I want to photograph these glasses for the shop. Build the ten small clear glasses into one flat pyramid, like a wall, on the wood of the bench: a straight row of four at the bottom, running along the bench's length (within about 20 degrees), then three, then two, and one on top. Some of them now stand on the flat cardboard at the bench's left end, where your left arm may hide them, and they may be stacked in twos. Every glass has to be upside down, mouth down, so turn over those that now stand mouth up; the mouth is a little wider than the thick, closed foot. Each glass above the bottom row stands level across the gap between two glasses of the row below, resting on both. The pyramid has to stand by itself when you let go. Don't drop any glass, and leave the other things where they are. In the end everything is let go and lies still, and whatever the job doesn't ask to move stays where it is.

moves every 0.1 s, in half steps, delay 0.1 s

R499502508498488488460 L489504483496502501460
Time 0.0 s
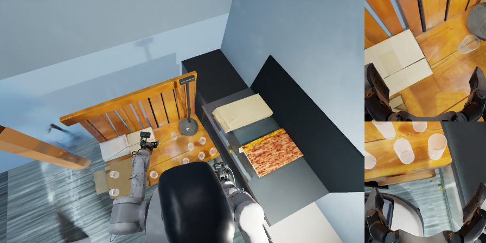C565 R560802302483560579598500521127e591730184 L441787351508556582599501490126e434752220

R500506516498476478460 L476508468490504503460
R498502523498470476461 L466510458490504503461
R499504521497470474481 L467508460491502502480
R499504521497470474492 L463512455491502502492
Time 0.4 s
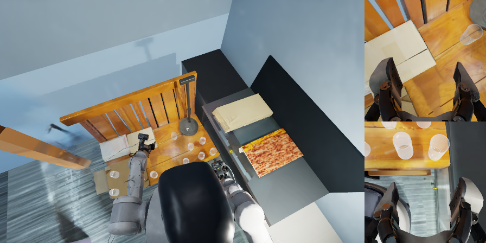C565 R561803304480564574592486537080e597731189 L437788345510561579599501487080e431750217

R496504521498470476500 L465510454491502502500
R498504523498470476500 L460514448491502502500
R499506521497470474500 L458512446493502504500
R499504521497470474500 L453514443493502504500
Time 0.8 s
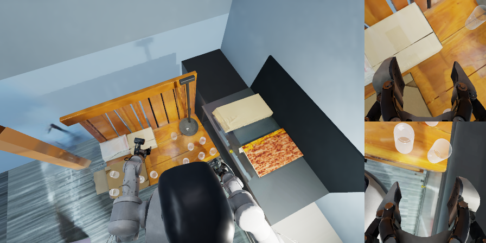C565 R561804308477570567578471556076e605734198 L430791335510566575599501485075e427748210

R499506521497470474500 L456514443491502502500
R499506521497470474500 L455514441491502502500
R499506521498470476500 L456514443493502504500
R499504524498470476500 L455514441493502504500
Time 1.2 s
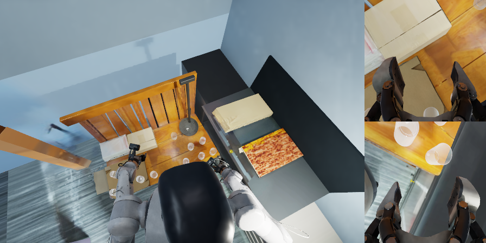C565 R561805312477576560557460572076e612735208 L422793324511570571598502483075e424743202

R501506523497470474500 L456514443491502502500
R501504523497470474500 L453514443491502502500
R499506521497472474500 L456514443493502504500
R501506523500472474500 L455514441493502504500
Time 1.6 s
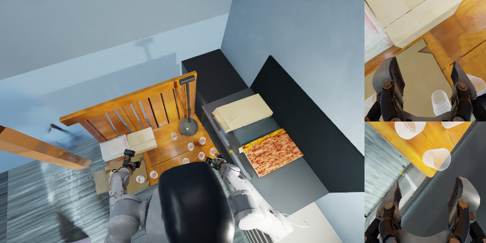C565 R561807316479582553532454583076e616737219 L414796312511574566598502481075e420738195

R499506521498470476500 L457514442491502502500
R499506521497470474500 L453516443491502502500
R499506524497470474500 L455516441491502502500
R501506523497470474500 L453516440491502502500
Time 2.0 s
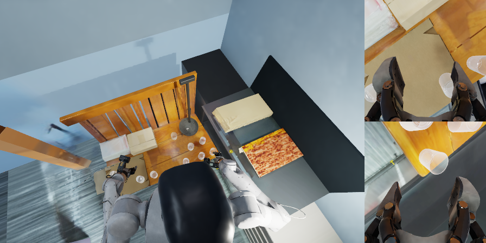C565 R561808320484587547504453588076e617739229 L405799301512577562598502478075e418732189

R501506523497472474500 L455516441491502502500
R501506523498472476500 L455516441491502502500
R498506523498470476500e511488564 L456516443491502502500
R499508521497470474500e512484568 L455516441491502502500
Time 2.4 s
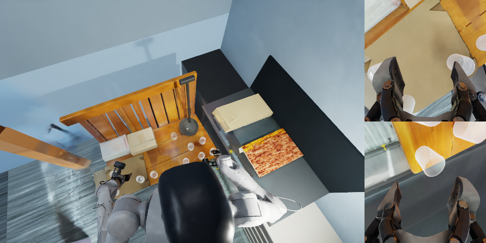C565 R561809324491590542477457587076e616740238 L397802290513581557597502476075e416727185

R503506523498470473500 L455516441491502502500
R499506521497470474500 L455516441491502502500
R498508520495472475500 L455518441493502504500
R499508521497470474500 L455518441493502504500
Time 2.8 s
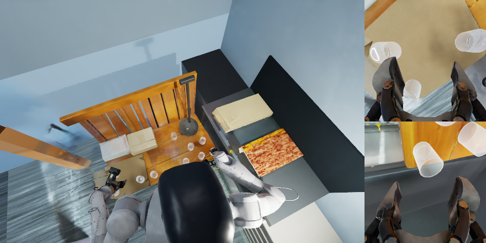C565 R561811328500592539451466580076e617738250 L389805279513584553596502473075e413721182

R506506523498470473500 L456518440491502502500e468458490
R506506523498470473500 L455518441491502502500e461454493
R504508520497472474500 L460520442490502503500
R504504515499482483500e493460560 L477516459493502501500
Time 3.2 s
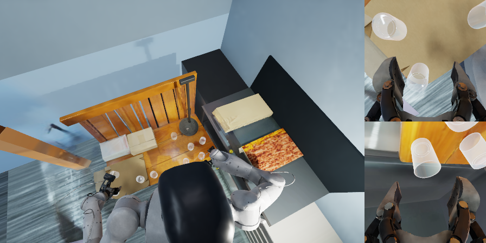C565 R561813331508592537431478569076e618730267 L380808268512587548596502472075e408715181

R504502515500482484500 L479510471496502501500
R506506513499480483500 L477510472494502502500e471472503
R502506512497482484500 L477512472494500502500e468468505
R502502509498488488500e486472540 L491512479
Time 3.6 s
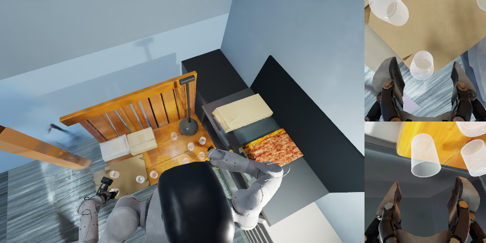C565 R562814334514592538420488559076e616723277 L376810262512588545595503470075e405712181

R502502509500490490500 L493510482496500498500
R504504507500490490500 L493508485
R501506504499492493500 L491508486497502500500
R501504504499492493500 L493508488e483484504
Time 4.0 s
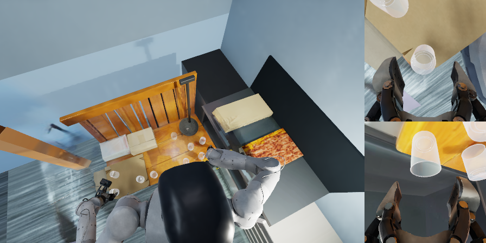C565 R562815335517591538415494553076e613719283 L374812259512589543595502470075e403709181

R503504503499492493500e486478527 L494506489e481482505
R501502504499494493500e486476527 L496506485496500501500
R502502506499494493500 L497508487
R502502506501494494500 L495506491
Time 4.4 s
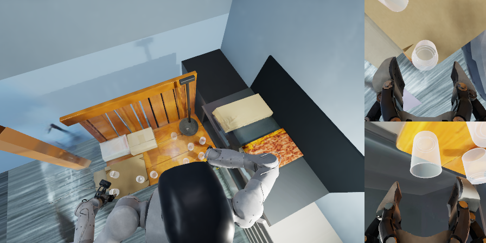C565 R562815336519590538413498549076e611716287 L372813257512590542595502469075e401707182

L498504494
Re495486512
Re495486512
R503498503
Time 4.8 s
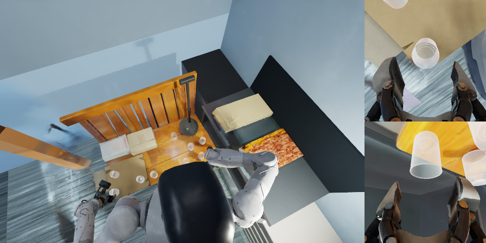C565 R562816336520590539412499547076e610715289 L372813256512590542595502470075e400707182

hold
hold
hold
R501518504 L499522506
R502538509 L499542511
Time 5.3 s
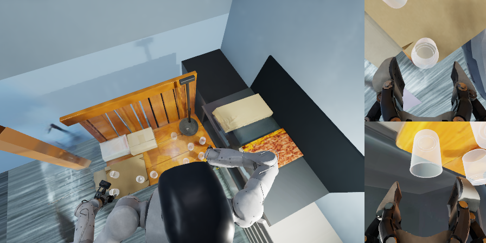C565 R562816336520590539412499547076e609715290 L372814256512590541595502469075e400708183

R506548508 L499550514
R507544505e471496524 L500544513
R507530502e473486527 L502530509e488512520
R508518506 L501520507e487504516
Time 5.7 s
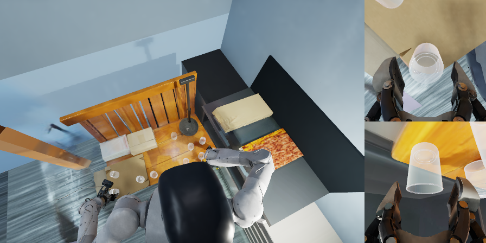C565 R562824337520590539412499547076e605716292 L372823259512590541595502469075e399713187

R507516505 L501520504
R501512502500500500460 L500514503500500500460
R500506500498500501460e486486514 L498504501498500501460
R500502500498500501460e484482518 L497500500498500501460
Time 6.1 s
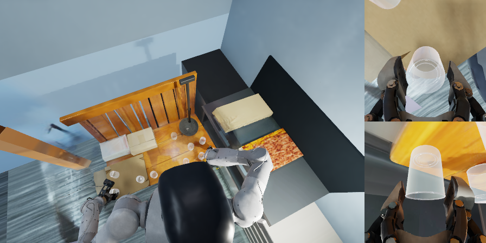C565 R563827338520590539412499547058e602715294 L373826259512590541595501469057e398714189

R501500502499498498460 L498500501500500500460
R503500500500498497460 L498492501500500500460
R500500500500500500460 L498486501500500500460
Re489488512 L497484503
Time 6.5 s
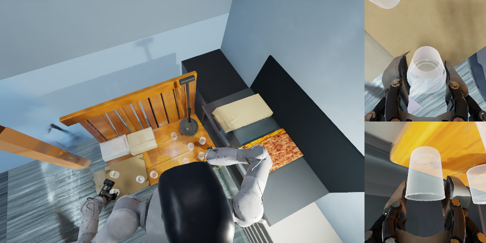C565 R563827338520590539412499547053e601713297 L373825259512591541595501469051e398714188

Re486486514 L496484501
L496486501
L497486503
L497486503
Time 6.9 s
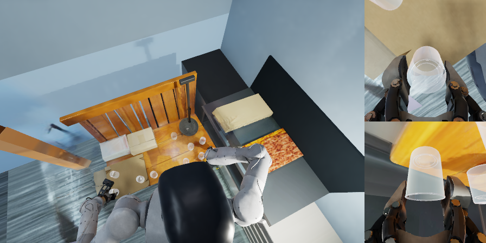C565 R563827338520590539412499547053e599711298 L373823259512591541595501469051e398712187

L497488503
Re489492509 L496492501
Re489492509 L498496501
hold
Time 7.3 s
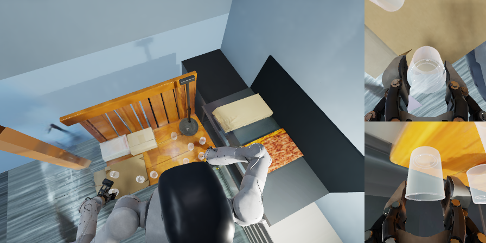C565 R563827338520590538412499547053e598710299 L373821259512591541595501469051e398711187

hold
L496498501
L496498501
hold
L516470507500508500490
L533440515500518500490
L550440526503520500490
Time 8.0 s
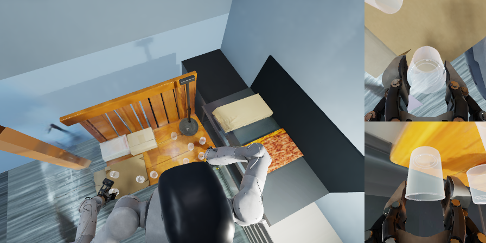C565 R563827338520590538412499547053e598710299 L375817260514591540594501465051e398709186

L556456527501516502490
L562464525500514500490
L540476517502508499490
L541480518502508499490
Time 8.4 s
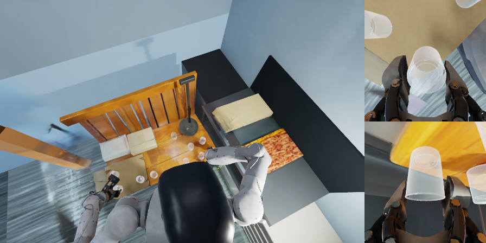C565 R563827338520590538412499547053e598710299 L385809265518591538589501455051e397704184

L552480522500512500490
L567476531502514499490
L545486517500508500490e507510496
L548488518500510500490e509514498
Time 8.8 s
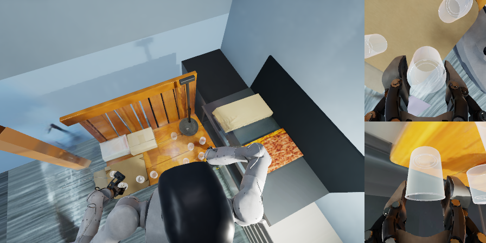C565 R563827338520590538412499547053e598710299 L395805269521591537586502448051e397704183

L559486524502512499490
L571482533502514499490
L545490520500510500490
L549490522502510499490
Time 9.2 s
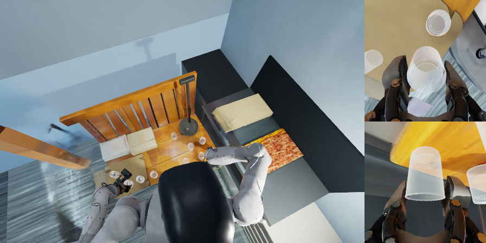C565 R563827338520590538412499547053e598710299 L405802273523591535581502442051e397706184

L559490524500512500490
L575486532502516499490
L549492522502510499490
L548494520502510499490e500522513
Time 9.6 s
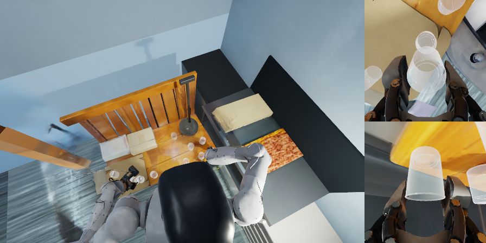C565 R563827338520590538412499547053e598710299 L416801277526591533576502435051e396709187

L557496523500512500490e498528520
L575492532502514496490
L549494522502510499490
L548496520502510499490
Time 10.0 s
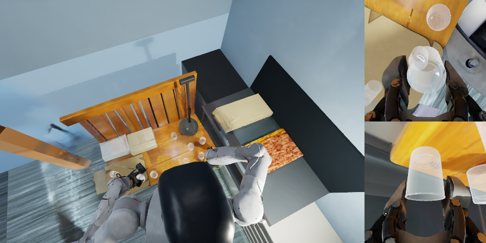C565 R563827338520590538412499547053e598710299 L427800281529591531571502430051e395714192

L559498524500512500490
L574496530502514499490
L549496522502510499490
L548498520502510499490
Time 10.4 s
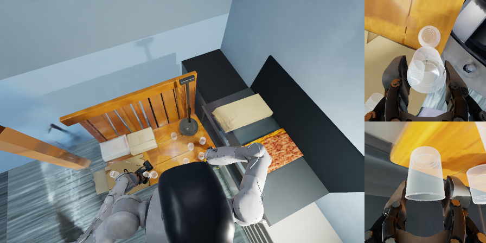C565 R563827338520590538412499547053e598710299 L438799286531591529566502424051e394720198

L560502526500512500490
L574502530502514499490
L549500522502510499490
L548504520500510497490
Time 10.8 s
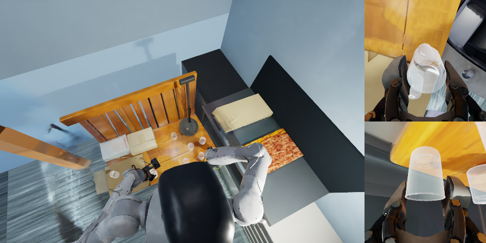C565 R563827338520590538412499547053e598710299 L448800290533591526559502419051e396727205

L559510524500512500490
L571508530502514499490
L549504519500510497490
L545508520500510500490
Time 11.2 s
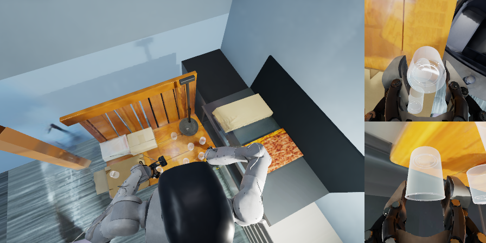C565 R563827338520590538412499547053e598710299 L459801295535590524553502415051e400735212

L556516524500512500490
L572514529500514497490
L545510517500508500490
L544514519500510500490
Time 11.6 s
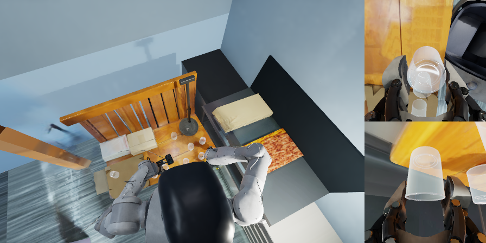C565 R563827338520590538412499547053e598710299 L469804299537590521546501411051e406741220

L553526521500512500490
L566528526500514500490
L544518516500510500490
L540524517500510500490
